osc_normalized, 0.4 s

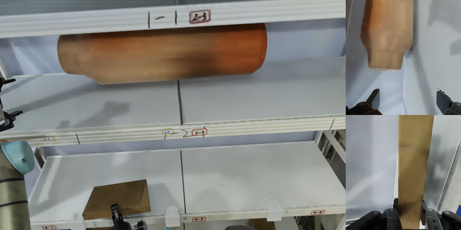R 384 276 89, 89 33 -32, -30 -11 -95, 34. L 422 473 612, 92 -24 -32, -33 -3 -94, 87. Camera -250 29 1032, 79 0 -61, -3 -100 -5

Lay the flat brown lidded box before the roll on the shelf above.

[-0.003, -0.006, 0.034, 0.000, 0.000, 0.000, 1.00, 0.000, 0.000, 0.000, 0.000, 0.000, 0.000, -0.99]
